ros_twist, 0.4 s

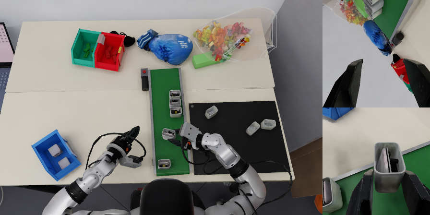R 291 -22 116, 29 86 -43, 94 -33 -3, 29. L 297 113 159, 80 -46 -38, -4 60 -80, 50. Camera 30 8 1008, 39 1 -92, 0 -100 -1

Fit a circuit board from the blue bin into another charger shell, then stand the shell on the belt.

right_twist: {linear: {x: -0.158, y: -0.092, z: -0.014}, angular: {x: 0.20, y: -0.05, z: 0.63}}
right_gripper: {position: 0.015}
left_twist: {linear: {x: -0.039, y: 0.153, z: -0.006}, angular: {x: -1.51, y: 0.43, z: 0.79}}
left_gripper: {position: 0.050}
